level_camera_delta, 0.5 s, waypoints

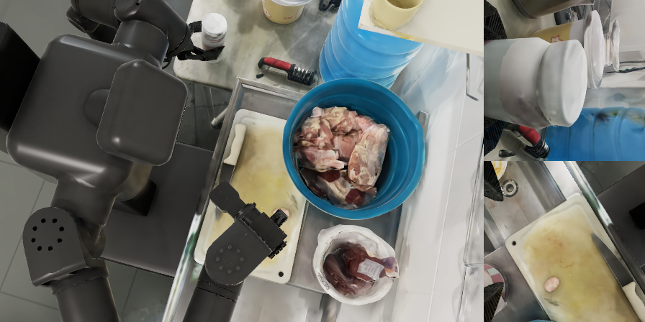R 37 1044 80, 0 100 0, 72 0 70, 95. L -69 1310 773, 87 31 38, 40 1 -92, 76. Camera 1314, 0 97 25, 100 0 0

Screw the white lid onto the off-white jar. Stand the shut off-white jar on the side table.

R500500500500500500499 L501512503500499499481
